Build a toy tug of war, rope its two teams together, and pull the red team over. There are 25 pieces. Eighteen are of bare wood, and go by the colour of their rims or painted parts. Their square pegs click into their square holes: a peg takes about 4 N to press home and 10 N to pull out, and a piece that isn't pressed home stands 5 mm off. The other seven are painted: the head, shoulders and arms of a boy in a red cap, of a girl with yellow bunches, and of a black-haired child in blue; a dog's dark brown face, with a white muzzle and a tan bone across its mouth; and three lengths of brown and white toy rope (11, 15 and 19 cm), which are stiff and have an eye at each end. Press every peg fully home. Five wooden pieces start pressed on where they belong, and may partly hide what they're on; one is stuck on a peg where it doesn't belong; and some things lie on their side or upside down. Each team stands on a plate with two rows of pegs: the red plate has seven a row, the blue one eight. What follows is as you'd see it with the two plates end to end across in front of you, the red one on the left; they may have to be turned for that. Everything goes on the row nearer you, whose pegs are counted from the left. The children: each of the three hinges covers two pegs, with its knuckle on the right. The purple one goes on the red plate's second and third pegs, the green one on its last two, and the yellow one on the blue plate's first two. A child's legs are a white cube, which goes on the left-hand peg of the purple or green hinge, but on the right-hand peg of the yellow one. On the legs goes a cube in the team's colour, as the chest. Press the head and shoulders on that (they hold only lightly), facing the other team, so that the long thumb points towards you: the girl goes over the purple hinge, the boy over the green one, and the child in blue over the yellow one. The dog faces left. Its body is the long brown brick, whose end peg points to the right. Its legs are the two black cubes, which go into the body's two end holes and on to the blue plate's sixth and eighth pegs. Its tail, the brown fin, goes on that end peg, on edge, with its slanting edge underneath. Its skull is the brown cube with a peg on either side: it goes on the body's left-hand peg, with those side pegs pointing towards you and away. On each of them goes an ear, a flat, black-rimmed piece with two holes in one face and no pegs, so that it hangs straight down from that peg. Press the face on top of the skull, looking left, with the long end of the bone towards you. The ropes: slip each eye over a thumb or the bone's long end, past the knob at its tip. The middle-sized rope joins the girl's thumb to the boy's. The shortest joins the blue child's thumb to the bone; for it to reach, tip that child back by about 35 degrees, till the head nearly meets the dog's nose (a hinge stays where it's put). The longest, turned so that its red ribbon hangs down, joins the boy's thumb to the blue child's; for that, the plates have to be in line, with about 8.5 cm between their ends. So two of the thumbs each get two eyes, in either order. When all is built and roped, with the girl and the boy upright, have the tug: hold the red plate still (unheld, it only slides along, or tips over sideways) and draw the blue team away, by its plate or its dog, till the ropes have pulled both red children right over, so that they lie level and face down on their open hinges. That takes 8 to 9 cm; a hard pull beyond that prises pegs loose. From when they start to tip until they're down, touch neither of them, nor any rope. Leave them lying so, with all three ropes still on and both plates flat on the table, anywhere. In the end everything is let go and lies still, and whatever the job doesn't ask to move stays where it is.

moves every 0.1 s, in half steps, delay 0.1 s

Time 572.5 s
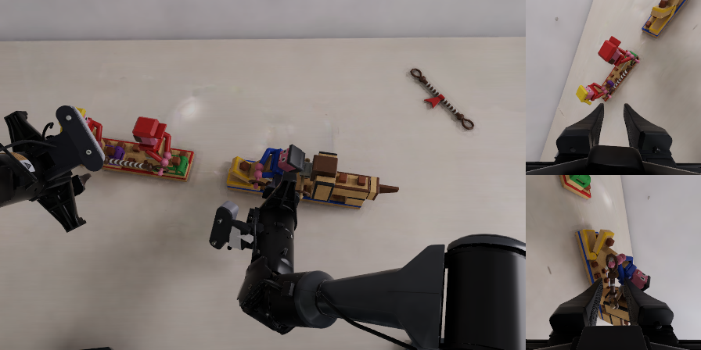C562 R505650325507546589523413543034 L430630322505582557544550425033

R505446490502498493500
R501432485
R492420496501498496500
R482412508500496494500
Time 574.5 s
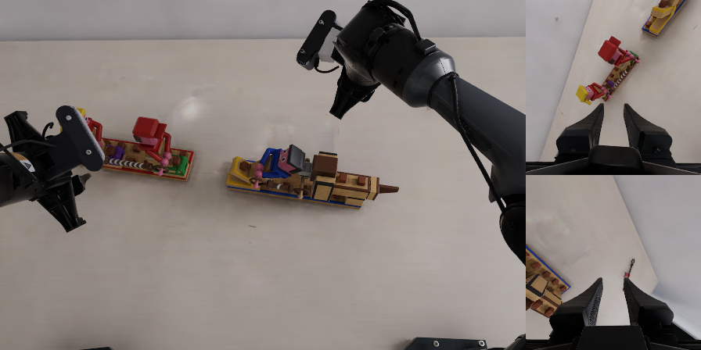C562 R548627367521586546559451564034 L430630322505582557544550425033

R632478583502514550500
R633466579512512547500
R630456569521512542500
R628448564526512538500
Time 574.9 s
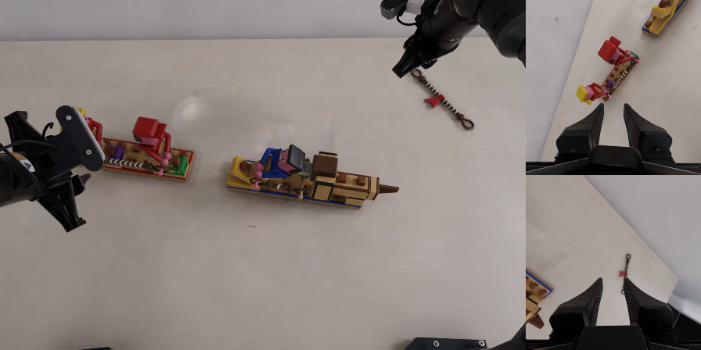C562 R572624379502589545577470556034 L430630322505582557544550425033

R614448554528510531500
R603452547527508524500
R586468536525508517500
R576484531524508513500
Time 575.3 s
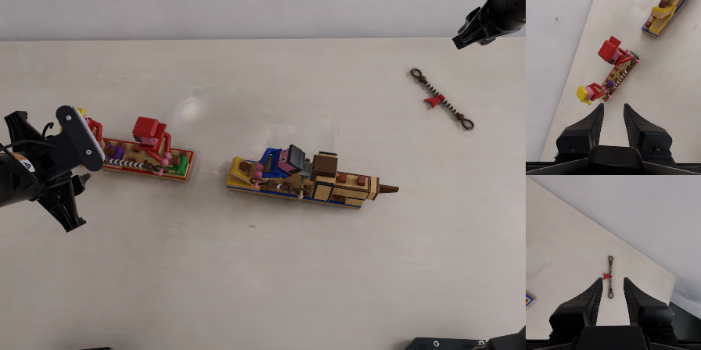C562 R592618386493583555585476547034 L430630322505582557544550425033

R557518525517508507500
R543548521511508502500
R525596498491504503500
R513626476475502507500
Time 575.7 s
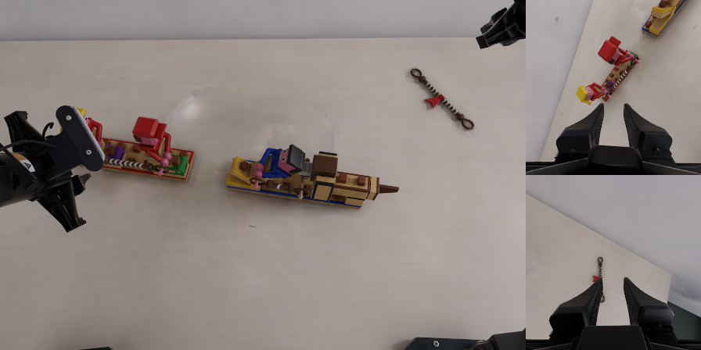C562 R600625387493581558588477542034 L430630322505582557544550425033

R507618470467498509500
R504598475465494510500
R508584487469492509500
R516574497476492504500
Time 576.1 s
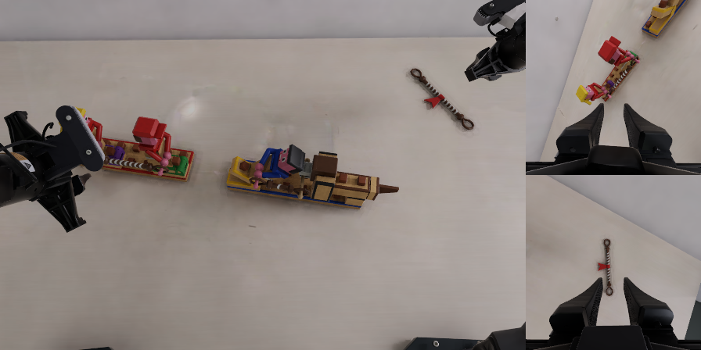C562 R601645382487591540588492547034 L430630322505582557544550425033

R513576494484494503500
R508578487488496502500
R499568490492496503500
R494558500496498501500
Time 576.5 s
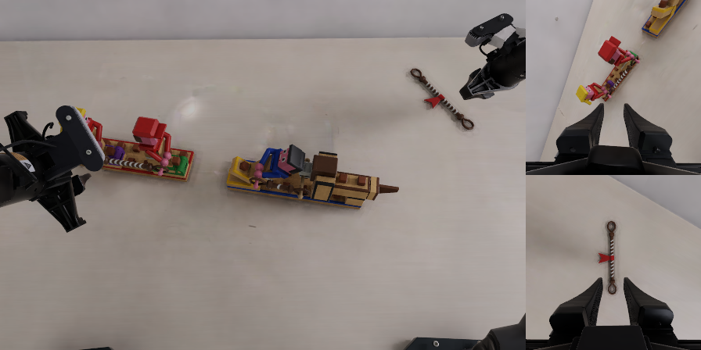C562 R602658380485594529586499550034 L430630322505582557544550425033

R494532506
R494512508
R494500508
R494498508
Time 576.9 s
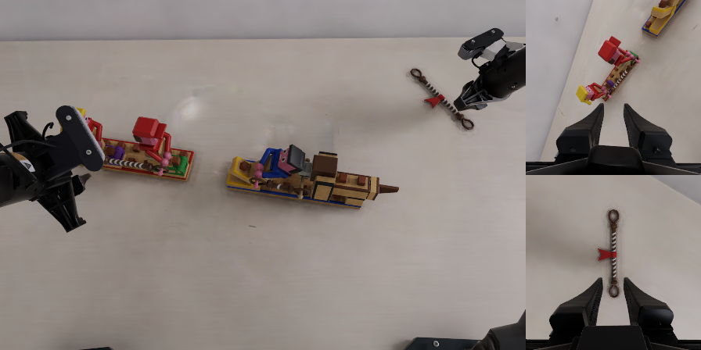C562 R602662379484595528586500550034 L430630322505582557544550425033

R494498508
R496496508
R498496505
R499498503
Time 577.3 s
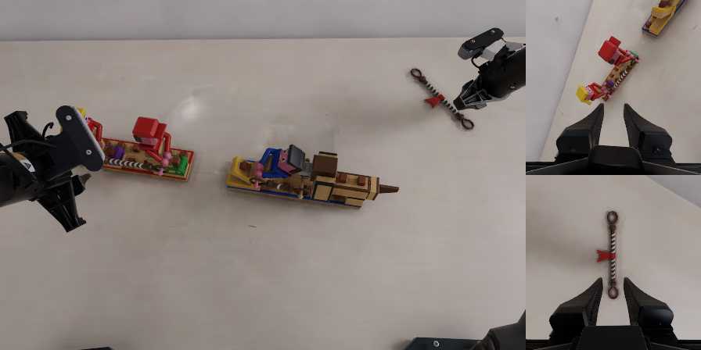C562 R602662380484594529587499550034 L430630322505582557544550425033

R499496503
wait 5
R497510510
R496524518504500499500
R491538522
R488548519
R487546513
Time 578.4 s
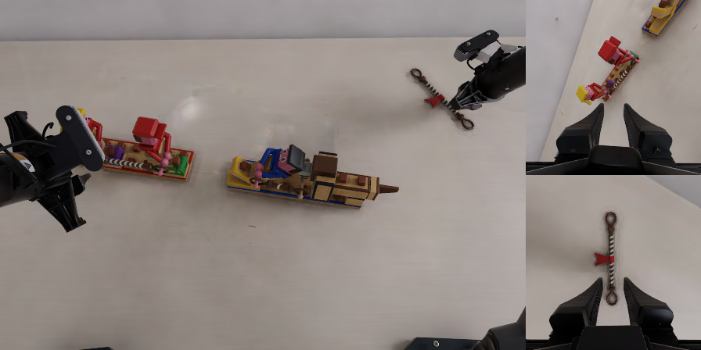C562 R602666383485594531587498550034 L430630322505582557544550425033

R488540508498498501500
R491528503
R494516502
R497504503
